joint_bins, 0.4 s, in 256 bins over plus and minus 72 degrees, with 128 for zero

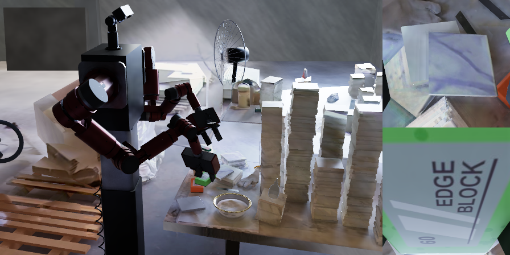R joints 126 -114 61 70 11 -88 -24, 410 -94 79, 20 41 -89, -90 43 0, 54. L joints -96 -115 149 -105 20 91 -13, 431 60 188, 50 -40 -77, -63 -78 0, 62. Camera 535 -1769 916, -11 93 -34, 99 11 0

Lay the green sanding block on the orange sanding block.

135 128 123 117 150 125 94 141 128 128 128 128 128 128 128 201
